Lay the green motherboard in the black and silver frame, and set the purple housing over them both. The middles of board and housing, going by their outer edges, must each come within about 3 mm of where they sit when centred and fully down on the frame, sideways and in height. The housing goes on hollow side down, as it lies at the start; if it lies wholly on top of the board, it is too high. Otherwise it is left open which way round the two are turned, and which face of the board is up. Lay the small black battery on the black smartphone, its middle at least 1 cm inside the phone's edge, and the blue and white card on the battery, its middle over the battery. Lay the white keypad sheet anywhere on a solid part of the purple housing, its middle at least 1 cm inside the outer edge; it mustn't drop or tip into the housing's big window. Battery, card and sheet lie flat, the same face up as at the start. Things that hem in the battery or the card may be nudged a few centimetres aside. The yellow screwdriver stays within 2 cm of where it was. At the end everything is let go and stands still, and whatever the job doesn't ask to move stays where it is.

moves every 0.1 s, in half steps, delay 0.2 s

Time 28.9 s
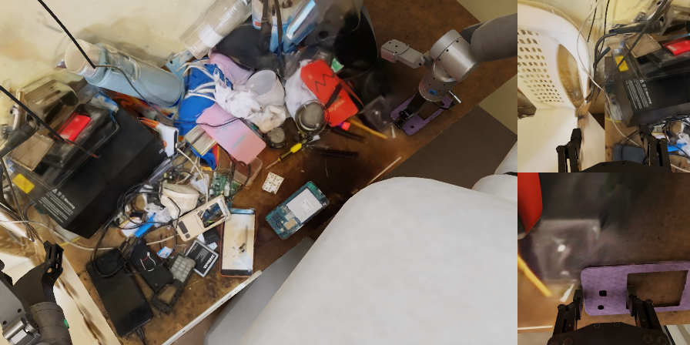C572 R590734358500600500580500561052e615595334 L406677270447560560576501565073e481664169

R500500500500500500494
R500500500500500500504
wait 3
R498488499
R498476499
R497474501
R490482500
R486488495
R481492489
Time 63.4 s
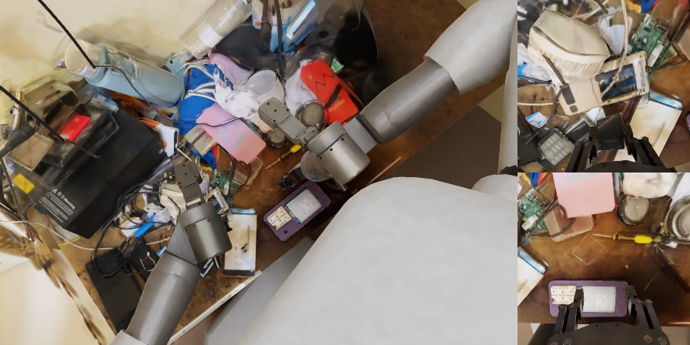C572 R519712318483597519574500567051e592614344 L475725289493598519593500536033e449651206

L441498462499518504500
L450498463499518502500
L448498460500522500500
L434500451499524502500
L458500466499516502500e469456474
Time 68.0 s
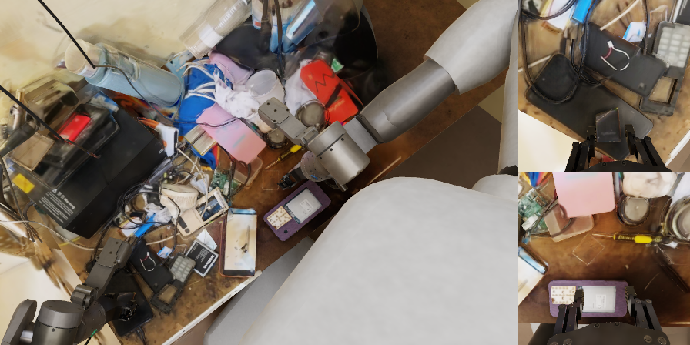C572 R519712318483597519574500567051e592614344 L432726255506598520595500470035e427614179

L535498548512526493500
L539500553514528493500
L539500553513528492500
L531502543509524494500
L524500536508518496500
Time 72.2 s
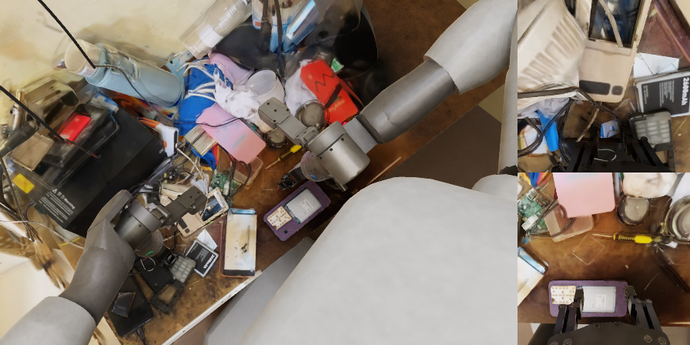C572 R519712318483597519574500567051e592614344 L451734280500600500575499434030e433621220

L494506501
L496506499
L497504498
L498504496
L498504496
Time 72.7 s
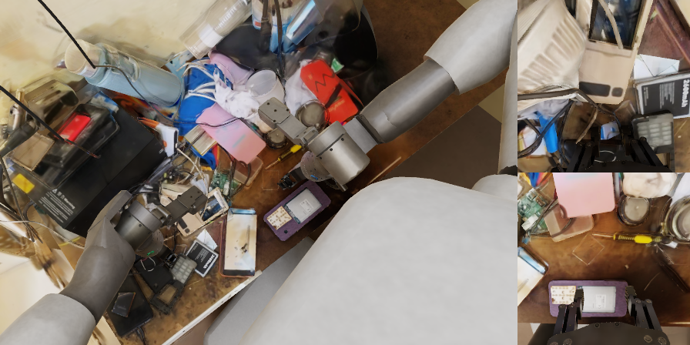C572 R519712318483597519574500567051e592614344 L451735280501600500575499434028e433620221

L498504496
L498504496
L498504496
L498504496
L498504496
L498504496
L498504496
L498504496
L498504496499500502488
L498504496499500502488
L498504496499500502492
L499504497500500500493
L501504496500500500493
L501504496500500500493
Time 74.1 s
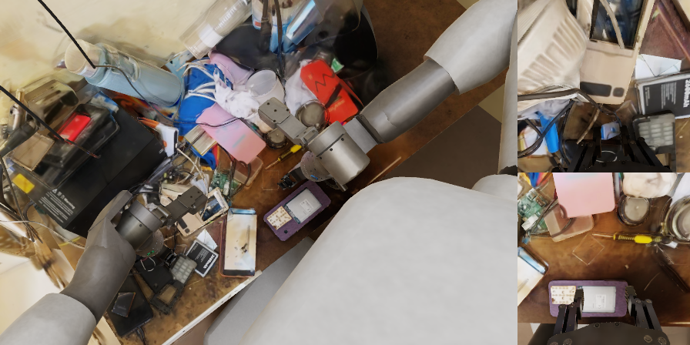C572 R519712318483597519574500567051e592614344 L450735280500600500575500434024e433620221

L501504496
L501504496500500500504
L499504497500500500490
L499504497
L501504496500500500504
L501504496
L501504496500500500490
L501504496
L501504496498500499504
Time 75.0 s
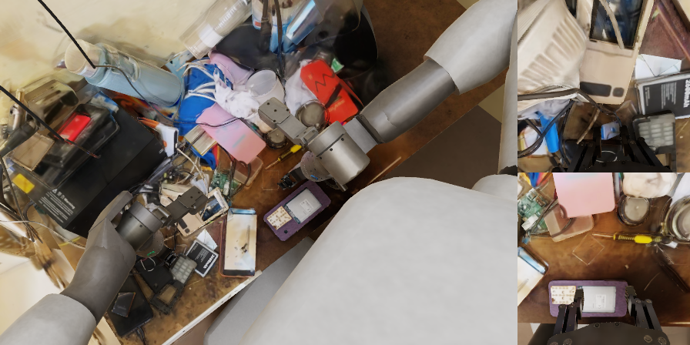C572 R519712318483597519574500567051e592614344 L450735280500600500575500434024e433620221

L501504496
L498504496
L499504494499500502490
L501504496
L501504496500500500504
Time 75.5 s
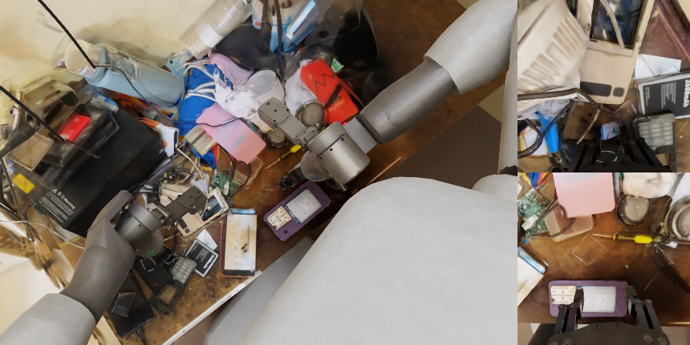C572 R519712318483597519574500567051e592614344 L450735280500600500575500434024e433620221

L502500501
L503498507
L505496511500500500490
L507496514
L503464509500500500504
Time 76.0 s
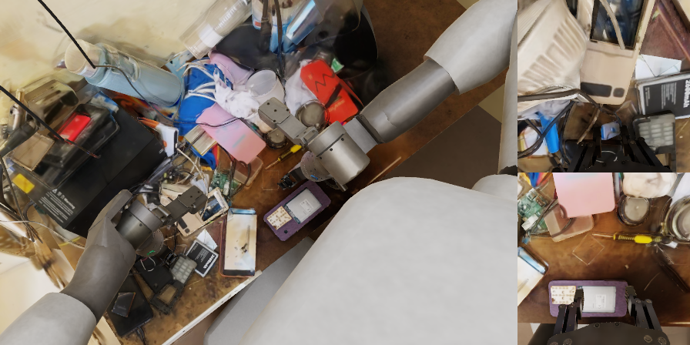C572 R519712318483597519574500567051e592614344 L451735281500600500575500434024e433620221

L498434503
L490442500
L486466495502498501490
L475484469e482470476
L463490451500500500504e478466461
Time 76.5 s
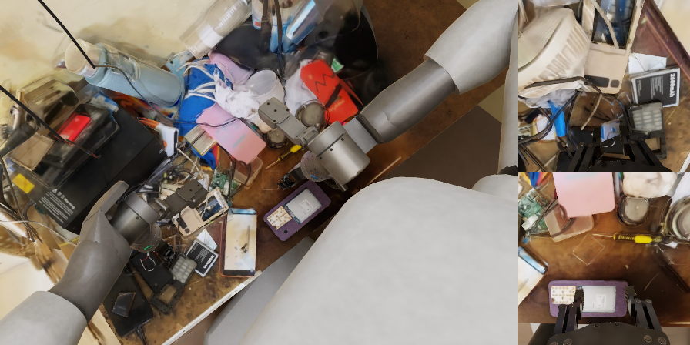C572 R519712318483597519574500567051e592614344 L451726281500600499575500434024e431615220

L463494458
L469496457501500503490
L464496449
L455498435500498500504
L467496456
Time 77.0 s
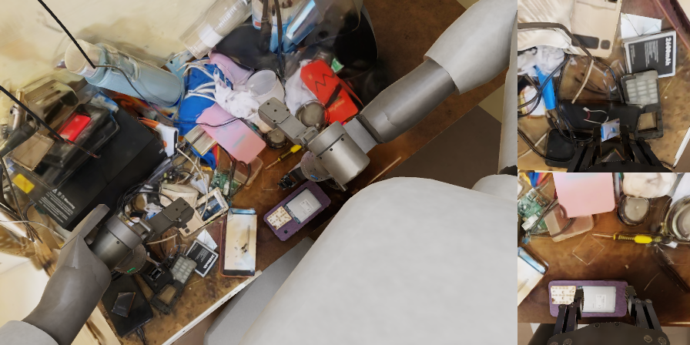C572 R519712318483597519574500567051e592614344 L445725270500600499574500433024e427610212

L469498460
L471500461502500501490
L469502457
L476500467500500500504
L480498479
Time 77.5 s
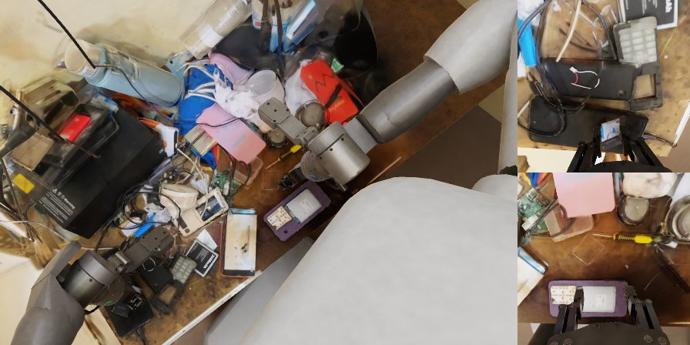C572 R519712318483597519574500567051e592614344 L437726258500600499575500434024e424607201

L486502485501500503490
L488506489
L493506493500498500504
L495508497
L496512499
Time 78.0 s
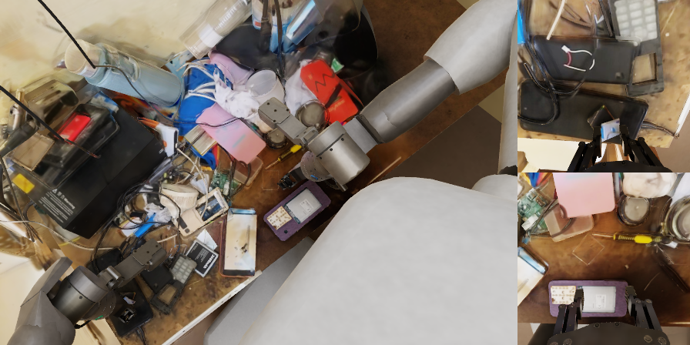C572 R519712318483597519574500567051e592614344 L433727254500600499575500433024e424606197

L497514501500500500490e502518494
L499514502e502520494
L501512503500498500504
L497506501
L498500503502500501490
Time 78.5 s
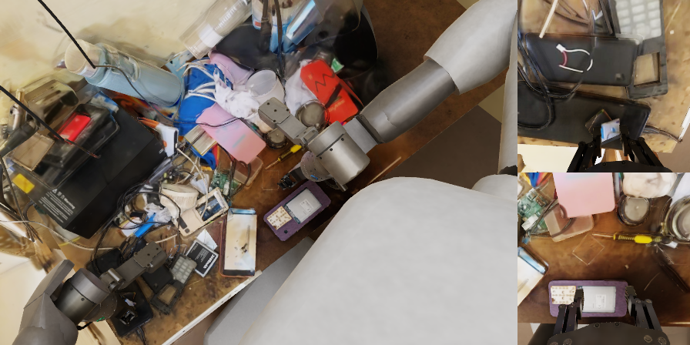C572 R519712318483597519574500567051e592614344 L433730253500600499574499433024e424609197

L498500503
L498500503502500501504
hold
L498500503502500501490
hold
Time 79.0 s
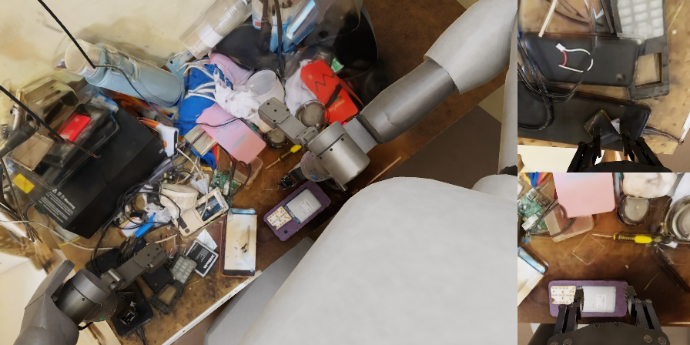C572 R519712318483597519574500567051e592614344 L433731253500600499575499434024e424609197

L499498502500500500514
L499498502500500500507
hold
L496500502
L496500502
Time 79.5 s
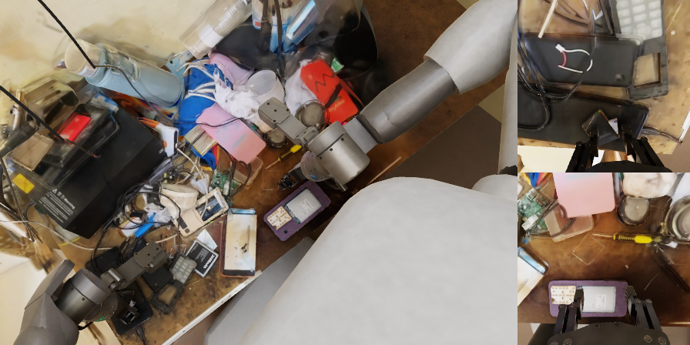C572 R519712318483597519574500567051e592614344 L433731253500600499575499434030e424609197

L496500502
L496500502
L496500502
L496500502
L496500502
L496500502
L496500502
L496500502
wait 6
L496478499
L496454499
L483438486
L471436471
L459438453
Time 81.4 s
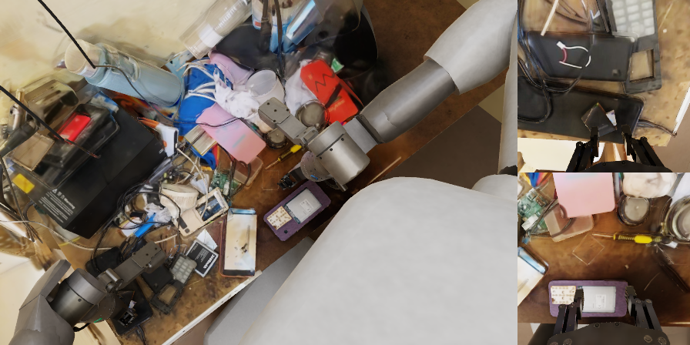C572 R519712318483597519574500567051e592614344 L433726252500600499575499433029e424606194

L457438446
L471460468e508480442
L488484492e505500472
L501496506
hold
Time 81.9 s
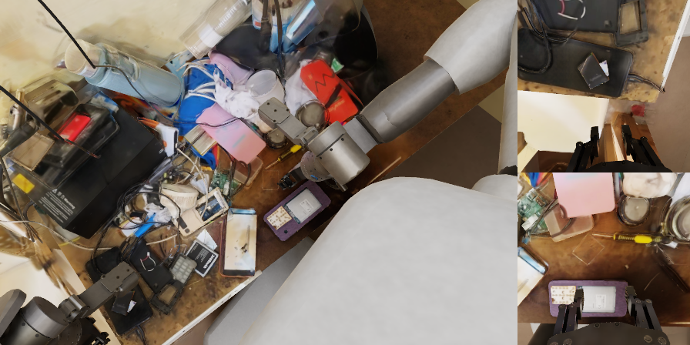C572 R519712318483597519574500567051e592614344 L426714242500600498575499433029e424597181

L498496503
L499496502
hold
hold
hold
hold
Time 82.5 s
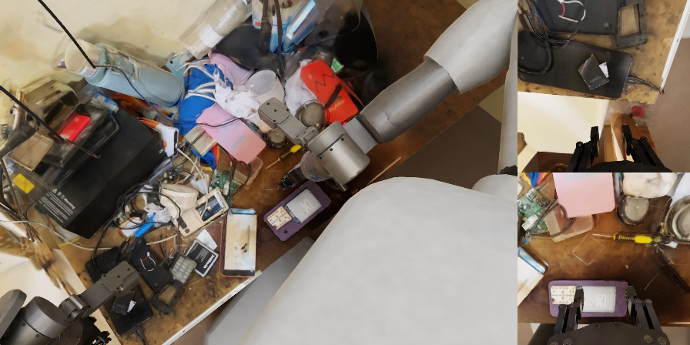C572 R519712318483597519574500567051e592614344 L426714242500600499575499434029e424598181

hold
hold
hold
hold
hold
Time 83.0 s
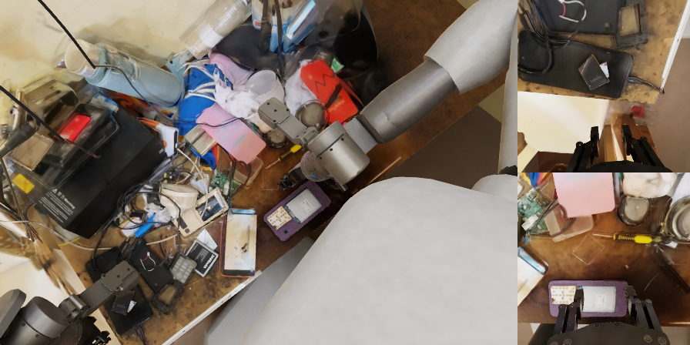C572 R519712318483597519574500567051e592614344 L426713242500600499575499434029e424598181

hold
hold
hold
hold
hold
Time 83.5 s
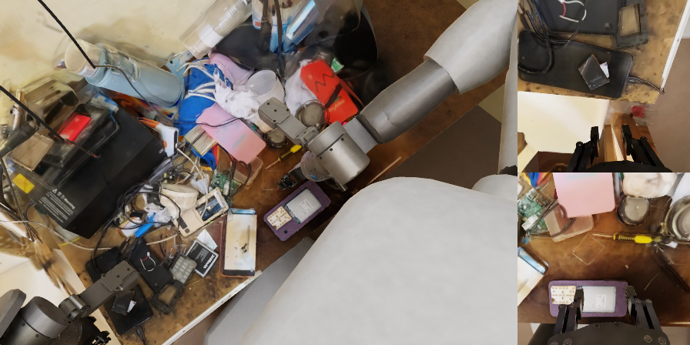C572 R519712318483597519574500567051e592614344 L426713242500600499575500434029e424598181

done
